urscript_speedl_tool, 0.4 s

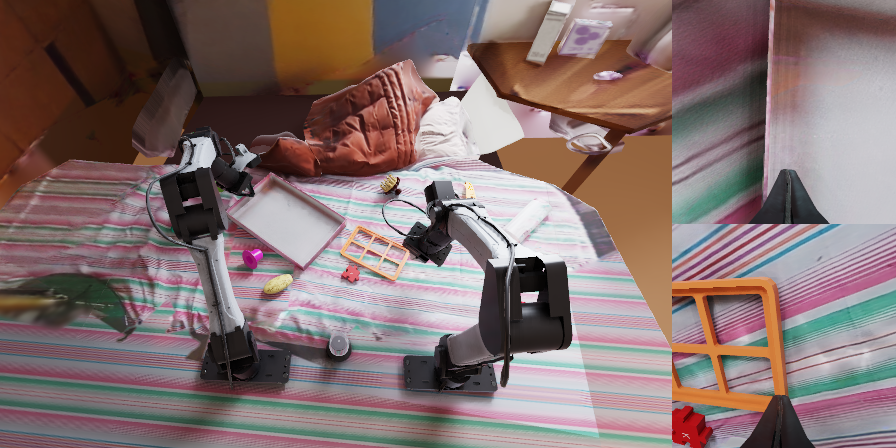R 185 769 418, -21 96 16, 80 26 -54, 0. L -271 802 655, 41 90 15, 79 -26 -55, 0. Camera 842, -1 83 56, 100 2 0

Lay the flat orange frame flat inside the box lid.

speedl(in_tool([-0.002, 0.004, 0.020, 0.00, -0.02, -0.02]), a=5) # right
rq_move(255) # right
speedl(in_tool([0.009, 0.010, -0.023, 0.00, 0.01, 0.01]), a=5) # left
rq_move(255) # left
